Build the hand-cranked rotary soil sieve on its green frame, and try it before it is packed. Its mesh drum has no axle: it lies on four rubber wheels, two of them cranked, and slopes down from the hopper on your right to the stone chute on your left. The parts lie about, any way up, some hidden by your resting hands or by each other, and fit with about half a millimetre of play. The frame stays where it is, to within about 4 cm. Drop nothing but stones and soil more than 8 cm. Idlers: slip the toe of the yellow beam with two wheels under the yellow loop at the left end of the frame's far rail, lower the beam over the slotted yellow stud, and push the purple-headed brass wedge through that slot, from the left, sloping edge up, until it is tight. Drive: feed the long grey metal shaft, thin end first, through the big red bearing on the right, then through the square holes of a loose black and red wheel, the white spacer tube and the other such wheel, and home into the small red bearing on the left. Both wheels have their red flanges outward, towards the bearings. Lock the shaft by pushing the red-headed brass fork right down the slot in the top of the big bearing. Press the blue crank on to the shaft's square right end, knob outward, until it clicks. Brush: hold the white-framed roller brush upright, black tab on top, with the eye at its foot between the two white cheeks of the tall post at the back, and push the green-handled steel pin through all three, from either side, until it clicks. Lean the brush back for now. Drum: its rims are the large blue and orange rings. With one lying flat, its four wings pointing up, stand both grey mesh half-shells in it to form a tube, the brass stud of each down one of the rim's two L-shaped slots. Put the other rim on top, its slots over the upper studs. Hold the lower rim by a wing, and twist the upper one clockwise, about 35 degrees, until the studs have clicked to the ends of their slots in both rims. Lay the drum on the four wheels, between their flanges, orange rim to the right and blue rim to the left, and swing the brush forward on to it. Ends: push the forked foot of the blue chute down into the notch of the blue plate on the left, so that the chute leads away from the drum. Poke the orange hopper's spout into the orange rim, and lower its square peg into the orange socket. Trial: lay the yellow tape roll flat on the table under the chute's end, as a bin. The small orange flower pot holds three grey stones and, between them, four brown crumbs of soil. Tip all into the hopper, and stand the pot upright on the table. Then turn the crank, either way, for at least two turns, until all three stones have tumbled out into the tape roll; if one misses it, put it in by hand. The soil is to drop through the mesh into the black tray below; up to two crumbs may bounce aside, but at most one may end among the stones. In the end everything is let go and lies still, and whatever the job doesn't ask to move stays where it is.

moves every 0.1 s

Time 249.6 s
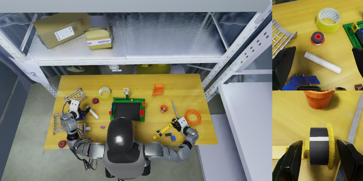C562 R574771331452557566581500559040e564727271 L419736346530558575594495466082e417732281

R499500500500499500460
R499500500500500500467
R499501500500500500467
R499500500500499500466
hold
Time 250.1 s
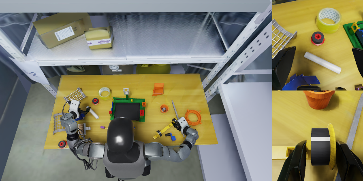C562 R574771331452557567581500559034e564727271 L419736346530558575594495466082e417732281

hold
hold
hold
R499487500 L493485486500500503467
R499473500 L486471473501500505467
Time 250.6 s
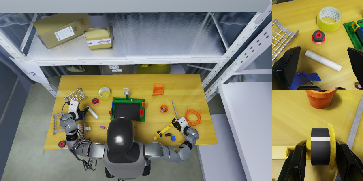C562 R574771331451558565580500560034e565727270 L418736345529559575594496466068e416731280

R489463506504501502490 L491470473503501509481
R480461513508502502490 L500477482505501511500
R475464514509502502490 L505483488506502512500
R474463516510502501490 L506487491507501512500
R474463515510502501490 L506489492508501512500
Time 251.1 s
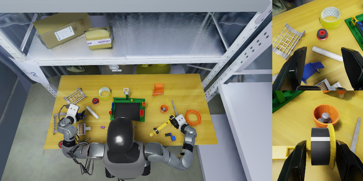C562 R565756333452552570581497558034e566721260 L418726336521559578592515464049e413726274

R473463515511502501490 L507490493509501512500
R473464514510502501490 L508491493511500510500
R472464514511503502490 L509492494513500508500
R473466512510503502490 L509492495513500507500
R472466512510503501490 L509492496514499506500e504506477
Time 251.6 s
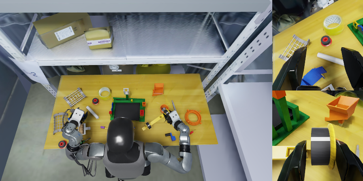C562 R553742339453541578583490555034e566720257 L422722333513547587588534468049e416731269

R472468511510503501490 L510493497514499504500e501496459
R472469511510503501490e498508503 L519494496514503500500
R471470512510503501490 L519488499518502497500
R471472512510503501490 L517487500518501495500
R470474511509503501490 L517487501518500494500
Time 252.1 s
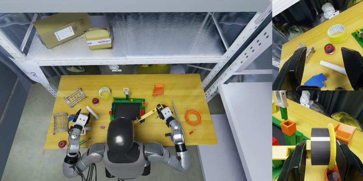C562 R539729344455528585585483550034e566722260 L427722332511531595588541477049e418726250

R468478511510503502490 L517488501517500493500
R466480511510503502490 L516490501516499491500
R466482511510503501490 L515490501516498491500
R465485511509502501490 L513494501513497490500e497481495
R465488512509503501490 L513497500511496489500
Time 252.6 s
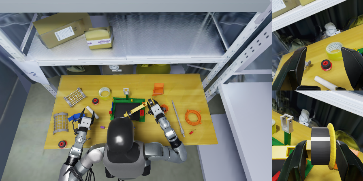C562 R524719349457513589587477545034e564726271 L434719332511508599593534487049e419715241

R465489512510503502490 L510498500510495489500
R464493513510503501490 L509501499508494488500
R464495513511503500490 L510501499507494488500
R463496513511503500490 L511502499506494488500
R463498514511504500490 L510502499506494487500
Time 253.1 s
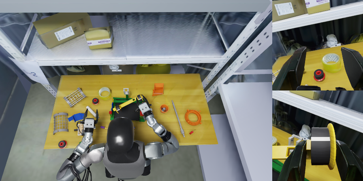C562 R506716355460498591588473538034e557733285 L438718333502494600598519499049e416716246

R462499515512504500490e474511529 L509503499505494487500
R462499514512504500490e473509526 L509504499504494487500
R462499513513503501490 L510506500503495487500
R461498513513503501490 L511506500503495486500
R461498513514503501490 L510508500502495487500
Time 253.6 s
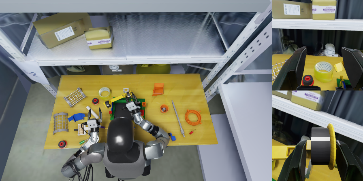C562 R491717361464485592590469530034e545737295 L442718334493484598600500507049e416725252

R474496508511502500490 L515511502500494485500
R488495502507501500490 L519511503499493483500
R496491498504500501490 L519514505497492482500
R497489497504499502490 L517517505495491483500
R497489498504499502490 L514519508495493489500e523522519
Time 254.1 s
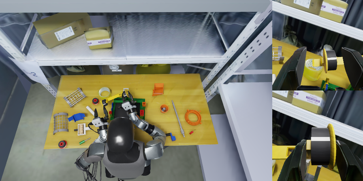C562 R486719363465479592590466527034e540738297 L448721337476486596594473520049e428742261

R496489497504499502490 L513518509496497495500e514512516
R496490498503500502490 L510517509497499498500
R496490498503500502490 L508513507499499497500
R497490498503500502490 L507509505
R497490498503499502490 L506506504
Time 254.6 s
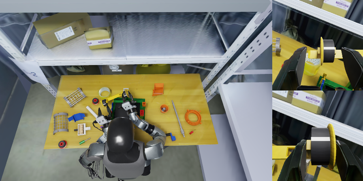C562 R486719363466479592590466526034e540738297 L452728342472491595592468524049e433746266

R497489498503499502490 L506505504
R496489497503499502490 L506505504500500498500
R496489497503499502490 L506505504
R496489498503499502490 L506504503
R496490498503499502490 L504502501
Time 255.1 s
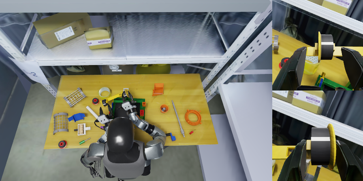C562 R486719363465479591590466527034e540738297 L453730344471492595591467525049e435747268

R496490498503499502490 L504500500
R496489498503499502490 L503499499
R496489498503499502490 L503499499
R496490498503499502490 L502499499
R497490498503500503490 L502499499
R497489498503500503490 L502499499
R497490498503500502490 L502499499
R497490498503499502490 L502499499
R497490498503499502490 L502499499
R496489498503499502490 L502499499
R496489498503499503490
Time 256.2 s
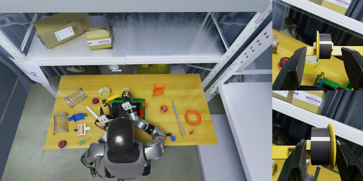C562 R486719363465479592590466526034e540738297 L454730344472491595591467524049e435747268

R496489498503499502490
R497490498503499502490
R497490498503499502490
R496489498503499503490 L499504507498500499500
R496489498503500503490 L498508513496500498500
R497490498503500502490 L497511516494499498500
R498490498503500502490 L498509511496499499500
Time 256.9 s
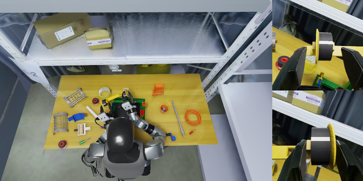C562 R486719363465479592590466526034e540738297 L454731347471495596590466525049e436748271

R497490498503499502490 L498505509
R496490498503499502490 L497503509
R496489498503499502490 L497501510
R496490498503499502490 L497501510
R496489497503499503490 L497501510
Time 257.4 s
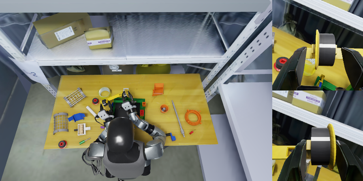C562 R486719363465479592590466527034e540738298 L453732351471496596590466526049e436748273

R496489498503499503490 L497502510
R497490498503499502490 L497502508
R497490498503499502490 L498501505
R496490498503499502490 L498500503
R497490498503500502490 L499500502
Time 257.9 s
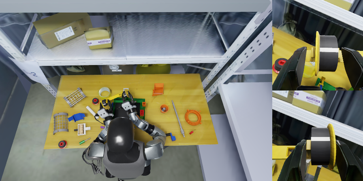C562 R485719363465479591590466527034e540738298 L452732353471496596590466526049e436748275

R497490498503500503490
R497490498503500502490
R497490498503499502490
R497490498503499502490
R496490498503499502490
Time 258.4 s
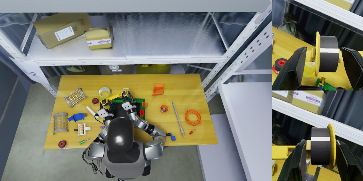C562 R486719363465479591590466527034e540738298 L452732353471496596590466526049e436748275

R496489497503499503490
R496489498503499503490
R497490498503499502490
R497490498503499502490
R496490498503499502490
R497490498503500503490
R497489498503500503490
R497490498503500502490 L500500500500500500460
R497490498503499502490 L500500500500500500460
R497490498503499502490 L500500500500500500466
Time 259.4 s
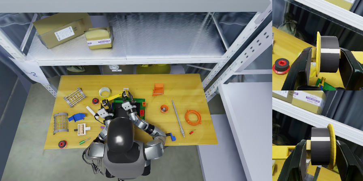C562 R486719363465479592590466526034e540738298 L452732353471496596590466526034e436748275

R497490498503499502490 L500500500500500500467
R496490497503499502490 L500500500500500500467
R496490497503499502490
R496489497503499502490
R496490498503499502490
R496490497503499503490
R496490497503499503490
R496490498503499502490
R496490498503499502490
R496490498503499502490
R496489498503499502490
R496489498503499502490
R496489497503499502490
R496489497503499503490
R496489497503499503490
R496490498503499502490
R496490498503499502514
R496490498503499502510
R496490498503499502508
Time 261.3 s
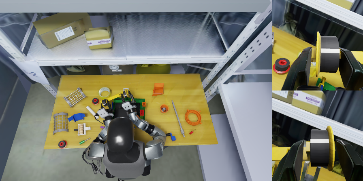C562 R486718363465479591590466526043e540738298 L452733353471497596590466526034e436748275

R496491498503499502500
R496491498503499502500
R498493498
R498494499
R498494499
R498494499
R498495499
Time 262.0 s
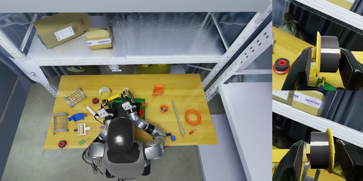C562 R485717362465477591590467526043e540738298 L452733353471497596590466526034e436748275

R498495499
R499496499
R499496499
R499496499
R499496499
R499496499
R499496499
R500497500
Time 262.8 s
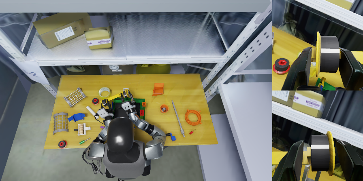C562 R485716362465476591591467526043e540738297 L452733353471496596590466526034e436748275

hold
hold
R503501491 L502485501504502498490
R505504482 L504470503508503496490
R506506476 L505460504511504495490
R501506482 L504473503508502496490
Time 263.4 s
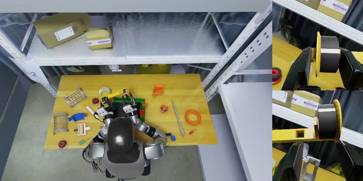C562 R487717357466475591591468525043e543739294 L453723354474488596590461520034e436747279

R508491485496498499500 L512474509501507496490
R519475487493499500500 L520473516495512495490
R531476488489499501500 L521481516490514498490
R535485490486498501500 L517500512487511502490
R539490491486498501500 L513510510485509505490
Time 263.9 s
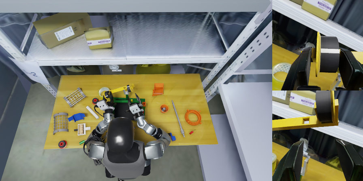C562 R498708353465486593591472530043e548736293 L460714360488495599591459509034e436744291

R524495494490498500500 L509507507491506504490
R524500493490497500500 L507510507490506505490
R528500491489495501500 L507512507489507506490
R533498489488494503500 L509512508488508507490
R533498488487496504500 L508515508488508507490
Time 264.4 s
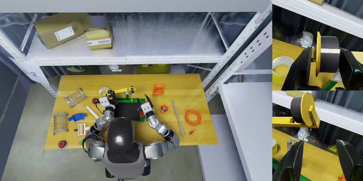C562 R513708351461502592590477538043e559729287 L464717362500509600595467503034e434740296

R537502490486500503500 L508517508487509507490
R537506493485502501500 L507516507488508507490
R538509493485501502500e516481473 L508516506488509506490
R539511493485500502500e512484472 L507517506488508505490
R542511494486500503500 L506518506487509505490
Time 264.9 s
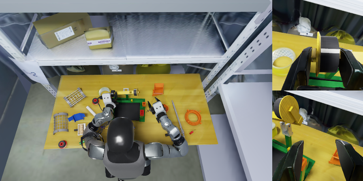C562 R528712347461522589589486543043e567722276 L468724365511527596597477496034e432736299

R528504497492500502500 L503512505491506503490
R530509497491501501500 L503513504491505501490
R533514495489500501500 L505515505490506500490
R542520494486501501500 L505518506488507500490
R530512497492501500500 L503513504491505500490
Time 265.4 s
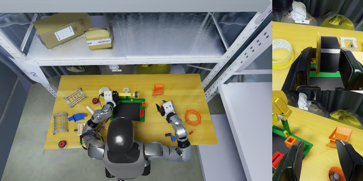C562 R542718345459536584589495545043e569719269 L470731367519540589597478490034e431734301

R528512498493501500500 L503515503490504498490
R529518496491500501500 L504517504488504497490
R537525495488501501500 L505522505486504497490e509500506
R525517497492501500500 L504515503490503498490e510502505
R520520497494501500500 L503516503490502497490
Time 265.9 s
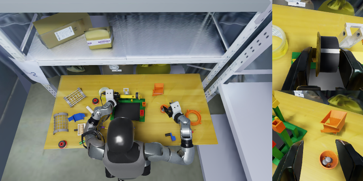C562 R553725344459545579589501546043e569716266 L472739368525554581596473488034e433734303

R517525497495500500500 L500517504490500497490
R518528497494501500500 L503520503489500496490
R516525497495501500500 L504517502490500497490
R512518497496501500500 L504510501493501497490
R508510498 L503509501494500498490e510504502
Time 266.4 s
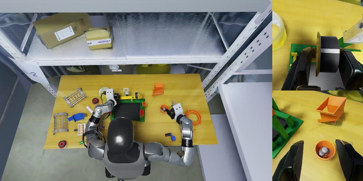C562 R558735344459550576589503546043e569717265 L472747368526563573595468493034e435734304

R504504499 L503509500495500498490e511506501
R503502499 L500509502496499499490
R503502499 L495508502497498500490
R503501499 L499505501
R503501499 L501504501
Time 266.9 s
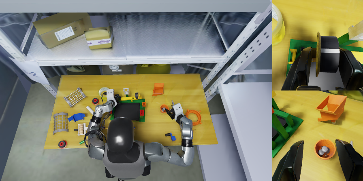C562 R558735344459550576589503546043e569717265 L472751369526566570594468495034e438736304

R503501499 L502504501
R503501499 L502505501
R503501498 L502506500
R503501499 L502503500e505503499
R503500499 L502501500e505502500
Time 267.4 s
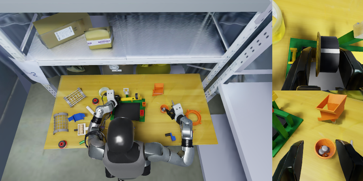C562 R558735343459551576589504545043e569717265 L472753369526566570594467496034e438737303

R503500499 L501498501
R502500499 L499498501
R502500499
R502500499
R502500499 L501498501
R502500499 L501499501
R502499500
